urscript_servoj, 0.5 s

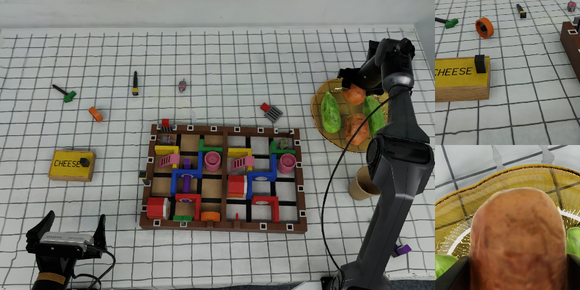R joints -13 137 -124 1 67 3, 524 -426 80, 25 -6 -97, -29 -96 -1, 58. L joints -3 0 1 -7 24 9, 172 281 132, 93 -8 -37, -11 -99 -5, 102. Camera 0 -2 866, 42 -3 -91, -4 -100 2
servoj([-0.2243, 2.3874, -2.1598, 0.0202, 1.1625, 0.0501]) # right
rq_move(110) # right
servoj([-0.0437, -0.0048, 0.0152, -0.1137, 0.4234, 0.1494]) # left
rq_move(0) # left

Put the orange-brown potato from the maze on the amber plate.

servoj([-0.2271, 2.4043, -2.0847, 0.0271, 1.0693, 0.0349]) # right
rq_move(77) # right
